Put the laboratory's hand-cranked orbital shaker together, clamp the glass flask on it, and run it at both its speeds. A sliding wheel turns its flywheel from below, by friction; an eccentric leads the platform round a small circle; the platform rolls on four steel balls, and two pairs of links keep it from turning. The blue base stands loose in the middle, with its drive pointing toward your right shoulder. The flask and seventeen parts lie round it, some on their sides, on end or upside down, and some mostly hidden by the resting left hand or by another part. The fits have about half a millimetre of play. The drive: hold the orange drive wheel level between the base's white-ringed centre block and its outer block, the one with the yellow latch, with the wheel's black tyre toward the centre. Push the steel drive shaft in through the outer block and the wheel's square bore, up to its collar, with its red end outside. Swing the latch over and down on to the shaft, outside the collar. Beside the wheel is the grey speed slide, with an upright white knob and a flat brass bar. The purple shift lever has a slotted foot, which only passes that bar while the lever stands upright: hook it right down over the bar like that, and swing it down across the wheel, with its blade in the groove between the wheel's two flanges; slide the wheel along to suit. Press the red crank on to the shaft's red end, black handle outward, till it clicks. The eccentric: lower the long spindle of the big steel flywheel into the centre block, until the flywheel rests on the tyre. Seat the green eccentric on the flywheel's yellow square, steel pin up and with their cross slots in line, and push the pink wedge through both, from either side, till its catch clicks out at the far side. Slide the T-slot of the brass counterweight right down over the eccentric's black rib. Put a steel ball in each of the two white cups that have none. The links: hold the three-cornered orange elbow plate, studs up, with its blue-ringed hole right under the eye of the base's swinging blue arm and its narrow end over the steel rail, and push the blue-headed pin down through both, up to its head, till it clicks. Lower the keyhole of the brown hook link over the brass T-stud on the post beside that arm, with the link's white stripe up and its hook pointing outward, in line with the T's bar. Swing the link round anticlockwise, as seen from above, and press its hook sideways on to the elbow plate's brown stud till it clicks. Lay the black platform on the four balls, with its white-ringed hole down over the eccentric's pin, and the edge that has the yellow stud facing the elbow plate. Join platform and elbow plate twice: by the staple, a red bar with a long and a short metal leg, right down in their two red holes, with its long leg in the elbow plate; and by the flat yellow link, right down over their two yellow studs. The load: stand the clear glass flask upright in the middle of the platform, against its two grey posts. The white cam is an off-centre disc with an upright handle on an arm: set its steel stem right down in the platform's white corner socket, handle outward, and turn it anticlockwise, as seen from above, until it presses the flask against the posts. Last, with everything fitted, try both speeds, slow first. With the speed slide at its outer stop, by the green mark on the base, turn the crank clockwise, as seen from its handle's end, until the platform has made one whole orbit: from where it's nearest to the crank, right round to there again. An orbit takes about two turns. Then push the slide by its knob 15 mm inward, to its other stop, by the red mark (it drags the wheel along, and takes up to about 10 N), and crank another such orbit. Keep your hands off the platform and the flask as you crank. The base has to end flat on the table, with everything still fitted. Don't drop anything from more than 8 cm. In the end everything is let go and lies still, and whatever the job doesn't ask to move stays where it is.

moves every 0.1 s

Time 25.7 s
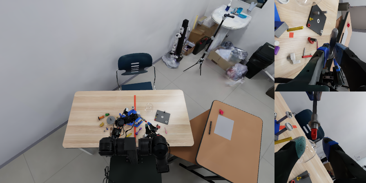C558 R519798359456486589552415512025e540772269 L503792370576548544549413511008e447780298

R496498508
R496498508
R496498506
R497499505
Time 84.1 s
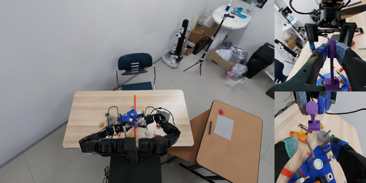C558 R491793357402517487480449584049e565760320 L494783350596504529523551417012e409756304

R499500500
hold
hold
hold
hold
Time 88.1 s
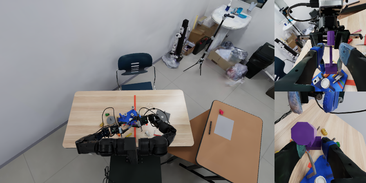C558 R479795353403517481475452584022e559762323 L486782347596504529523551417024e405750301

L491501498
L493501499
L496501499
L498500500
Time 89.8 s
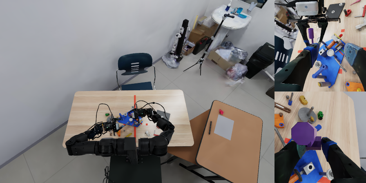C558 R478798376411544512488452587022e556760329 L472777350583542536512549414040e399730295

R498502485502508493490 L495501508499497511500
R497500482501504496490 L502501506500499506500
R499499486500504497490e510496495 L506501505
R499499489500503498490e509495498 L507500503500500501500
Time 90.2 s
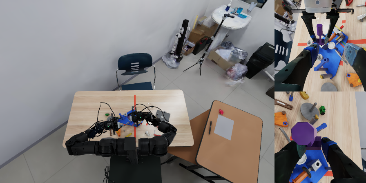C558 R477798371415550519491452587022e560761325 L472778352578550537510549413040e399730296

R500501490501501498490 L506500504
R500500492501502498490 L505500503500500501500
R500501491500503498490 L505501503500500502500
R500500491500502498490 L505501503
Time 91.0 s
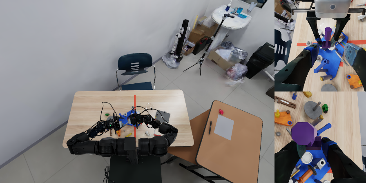C558 R476798367418553523492450586022e562760323 L474779353577551537510548413040e400733297

hold
hold
hold
hold
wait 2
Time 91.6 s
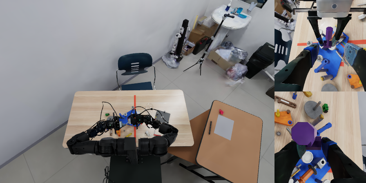C558 R477799367418553523492450586022e562760323 L474779353577551537510549413040e400734298

L507505504501500500488
L512509507501501500488
L515508507501502499493
L512507506
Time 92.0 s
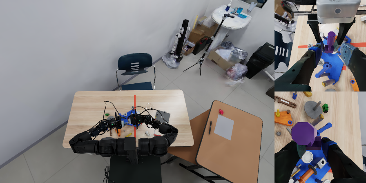C558 R477799367418553523492450586022e562760323 L478781356578551537509550414029e401739300

L507504503
L506503502
L505504503
L506505502
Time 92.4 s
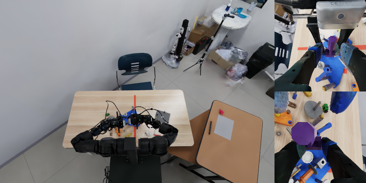C558 R477799367418553523492450586022e562760323 L480782357578550537509550414029e402742302

L506505502
L505504502
L505503502
L504504501
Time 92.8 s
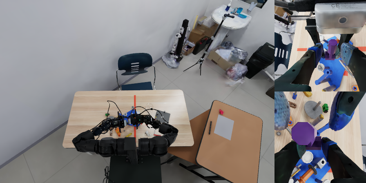C558 R477799367418553523492450586022e562760323 L482783358578550537509550414029e403744303

L503503500500500500471
L501502500500500500471
L500501500499500500483
L499501500499500500488
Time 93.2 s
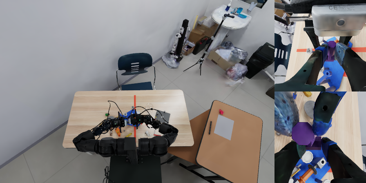C558 R477799367418553523492450586022e562760323 L483784358578550537508550414012e404745304

L499501501500500500488
L499501501500500500488
hold
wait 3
R500498500501499500514
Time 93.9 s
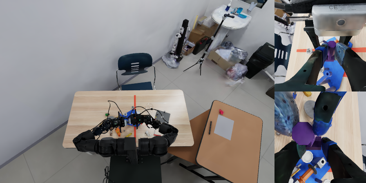C558 R477799367418553523492450586022e562760323 L483784358579550536508550414012e404745304

R499496500502498499514
R505495498501499500512
R513494496499500500500 L501499499
R512497498 L501499499
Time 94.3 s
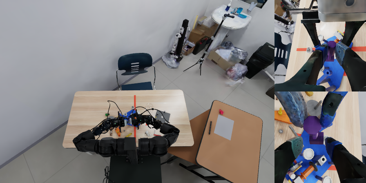C558 R479798366419554522491450586034e565759321 L482784358578551537509550414012e404745304

R515490496 L501499499
R522484494
R518488496
R505495498
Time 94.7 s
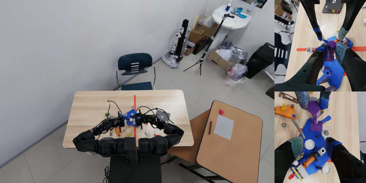C558 R486794364419554523491450586034e570755319 L482784358578551537509550414012e404745304

R498499498
hold
hold
R506500501497508502500
R513500502495515503500
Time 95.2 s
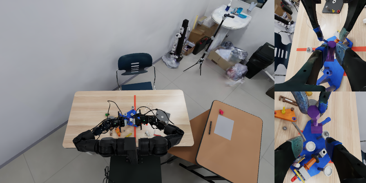C558 R486793364419552526498453588034e570755317 L482784358578551537509550414012e404745304

R521500501494518503500
R524499500494518503500
R526499499494517503500
R527499498494516503500
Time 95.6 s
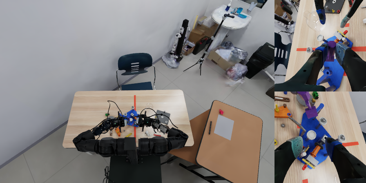C558 R496793364424551540522461590034e576752310 L482784358578551537509550414012e404745304

R530499498494516503500 L503503501497494495490
R532499498494517503500 L505507502493489490490
R534499499494517503500 L507512500490488487490
R533499499494517503500 L508515500489488486490
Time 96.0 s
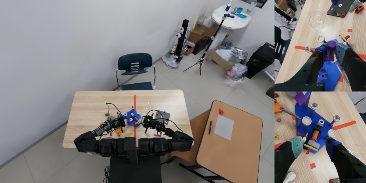C558 R508793364433553553544471585034e581745303 L484786360578543544526542413012e405748303

R535499500494517503500 L509514502491488487490
R535498499494517503500 L510514505492488488490
R536498499494517503500 L511514507492488488490
R534498499495516503500 L511514508493488487490
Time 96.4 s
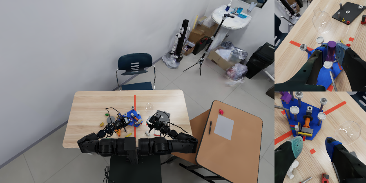C558 R522792363444555563565481574034e585735298 L487790364576535554547528416012e409755303

R534499499495517502500 L511516506493488487490
R533499499494517502500 L511519505491488487490
R531499499494517503500 L510521503491488487490
R528499500495516503500 L509521502492488487490
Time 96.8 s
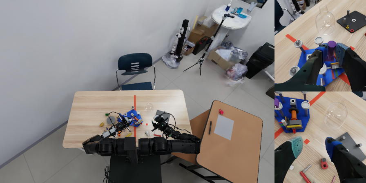C558 R535792363458557570581490557034e586727297 L490797367572527564564511424012e414762302

R517499499497510501500 L506515500494492491490
R513499499497507501500 L504515499496496495490
R511499499497508502500 L502515500498497497490
R513499500497508501500 L501516499498497498490
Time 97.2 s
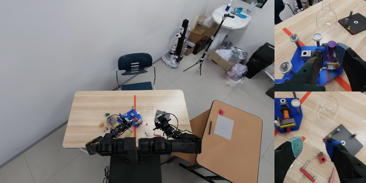C558 R540791363465560572588494547034e586723296 L491802367569525567569503428012e418766301

R509500499498506501500 L502513498498498498490
R508500500499505500500 L502510498498498498490
R508500500498506500500 L501506498
R509499500497508501500 L501503498
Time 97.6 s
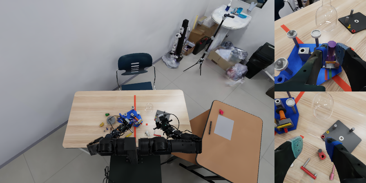C558 R543791363470561573592497540034e586722296 L491805367569525568570501429012e419768301

R509499500497508501500 L500502499
R509499500498508501500
R507499500499506500500
R504499501
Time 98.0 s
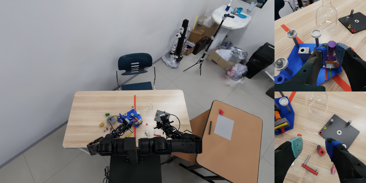C558 R545792362476564573595500532034e586721296 L491805367569525568570501429012e420768301

R501498501
R501498501
R501498501
R502499501
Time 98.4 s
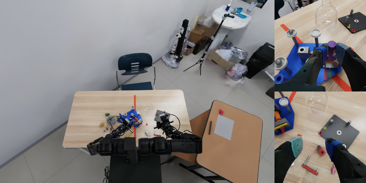C558 R545791362476564573595500531034e586721296 L491805367569525568570500429012e420768300

R501499501
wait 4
L503501499
L505503499501499499490
L505503498
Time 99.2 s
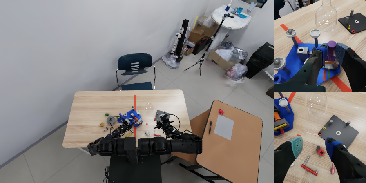C558 R546791362476563574595499531034e586721296 L492806367568524569571499430012e421769300

L502505499
L501506500
L500507500
L501506499
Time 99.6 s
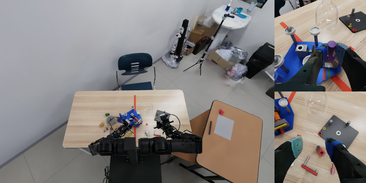C558 R546791362476563574595499531034e586721296 L492808367567524570572500431012e422770300

L501503500
L501501499
hold
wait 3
L501500499
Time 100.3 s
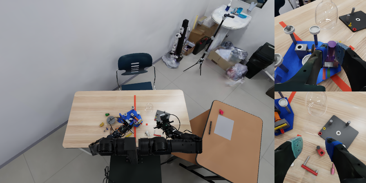C558 R546791362476563574595499531034e586721296 L492809367568524570572500430012e422770300

L501501499501501500490
L501501499
L501502499
hold
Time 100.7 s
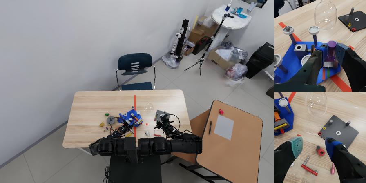C558 R546791362476563574595499531034e586721296 L492809366568524569571500430012e422770300

L501501500
L500503500
L500505500
L501507500
L501507500
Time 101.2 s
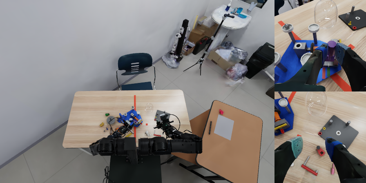C558 R546791362476563574595499531034e586721296 L492811366568524569571500430012e423771300

L501505500
L501505501
L501506501
L501505501
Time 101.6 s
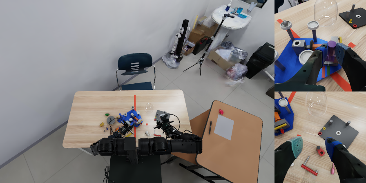C558 R546791362476563574595499531034e586721296 L492814366568523569571500430012e424771301

L501502500
hold
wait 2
L504499505496500504507
L508499509492500508500
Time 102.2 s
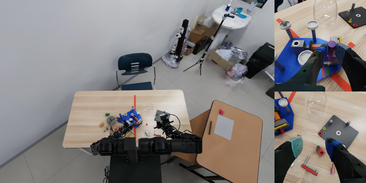C558 R546791362476563574595499531034e586721296 L493814367568527569571500430013e425772301

L510501512490500510500
L512500512491500509500
L513501512491500509500
L513502511491500509500
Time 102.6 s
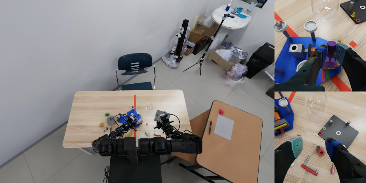C558 R546791362476563574595499531034e586721296 L498814372563544564571500430013e427772307

L511505511491500509500
L510507511491500509500
L510509510491499509500
L509509509491499509500
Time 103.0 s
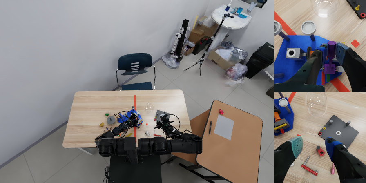C558 R546791362476563574595499531034e586721296 L502816375557559558571501430013e432772313

L506506506494500506500
L505506505495500505500
L504507504495500505500
L504508503494500505500
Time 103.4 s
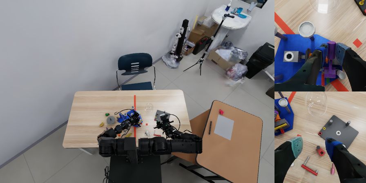C558 R546791362476563574595499531034e586721296 L504819377552566554571501430013e436772317

L503505503496500504500
L503506503495500504500
L504506503494500505500
L504507502494501506500
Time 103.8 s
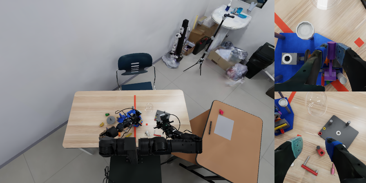C558 R546791362476563574595499531034e586721296 L505821379548573549571501430013e439772320

L503503501497501504500
L502501501
hold
hold
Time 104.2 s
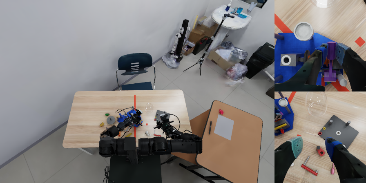C558 R546791362476563574595499531034e586721296 L506822379546575548571501429013e440772321

hold
hold
L501502501
L502504504499499499500
L501503504
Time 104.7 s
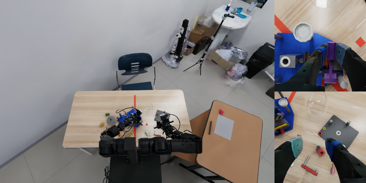C558 R546791362476563574595499531034e586721296 L506823379546575547571501429013e441772322

L500502502
hold
L500503501499500502500
L501506502497500504500
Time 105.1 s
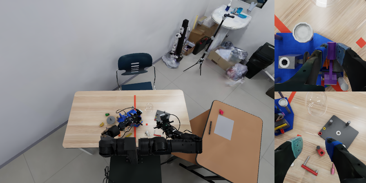C558 R546791362476563574595499531034e586721296 L506824380545576546571500430013e442772322

L501505501497500503500
L501504501497500503500
L501506501496500504500
L501505501497500503500
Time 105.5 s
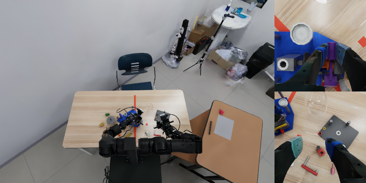C558 R546791362476563574595499531034e586721296 L507826380541580543571501430013e445771324

hold
hold
hold
hold
L500500500500500500514
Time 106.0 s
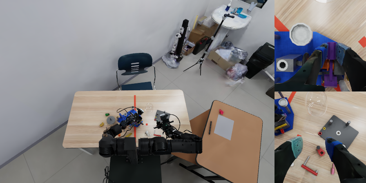C558 R546791362476563574595499531034e586721296 L507826380541581542571501430014e446771325

L499500501
hold
L499500502501499501491
L499499502501499501490
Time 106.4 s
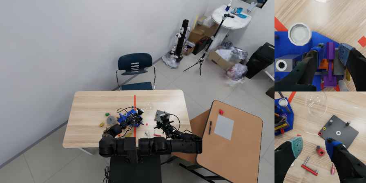C558 R546791362476563574595499531034e586721296 L507826380541581542571500430020e446771325

L500499501501500500494
hold
hold
R500505500493504501534 L492492491499499500500
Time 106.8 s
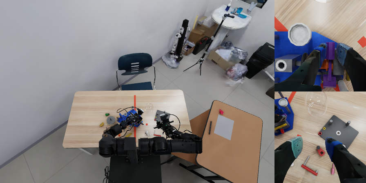C558 R546792362477565572595500530040e586721296 L507825380541581542571501430017e445771324

R500509500486509503534 L486484482497499499500
R500508502487510503521 L477479482499497499500
R501506504490508502500 L470479487502494499500
R502506503491507502500 L471480491503494499500
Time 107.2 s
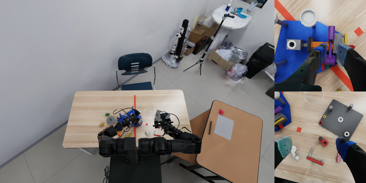C558 R546795361483577562598507518067e586725296 L499817375540580545574500433017e435770320

R503507504491508502500 L469483492503495499500
R503508503490508502500 L467483493503495499500
R502507504491507502500 L467484493503495499500
R503507504491508501500 L466486492502495499500
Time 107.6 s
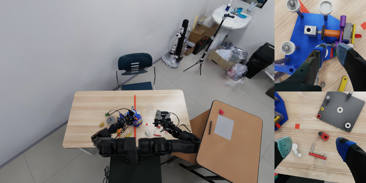C558 R548799362488585552599510506067e585731298 L488809372539577551578501438017e424767314

R503508504490508501500 L463487492502495499500
R502508504491507502500 L463488493502494499500
R503508504491508502500e494525503 L462489492502494500500
R503510503490509502500e492528504 L463489491502494499500
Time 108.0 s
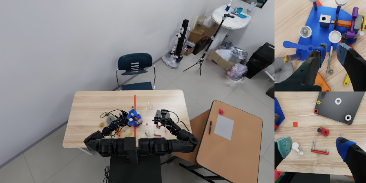C558 R548801364491590542599512494067e584738300 L476803370537574556582501443017e415761307

R503512502490508502500 L463490492502494499500
R503514500489508502500 L462491492502494500500
R503511503490508501500 L461490492502495500500
R503512503490508501500e489522509 L463490492501495500500
